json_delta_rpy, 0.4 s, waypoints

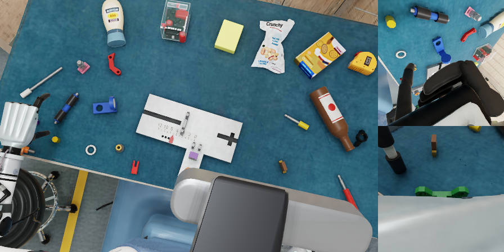R 217 -359 26, 66 39 -64, 51 -86 0, 28, tips -31 79 135, -35 122 134, -30 80 72, -46 83 67, -64 89 60. L 330 433 170, 45 -46 -77, 88 6 47, 96, tips 35 45 139, 37 158 134, 32 81 71, 49 85 65, 65 90 57. Camera 194 1 1125, 19 4 -98, 20 -98 0

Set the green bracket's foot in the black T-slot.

{"right": {"position": {"x": 0.0, "y": 0.0, "z": 10.0}, "rotation": {"roll": 0.1, "pitch": 0.2, "yaw": 0.1}, "grip": 0.00, "thumb": {"thumb_x": 1.0, "thumb_y": 7.3, "thumb_z": -3.1}, "index": {"index_x": 1.0, "index_y": -7.8, "index_z": -3.2}}}
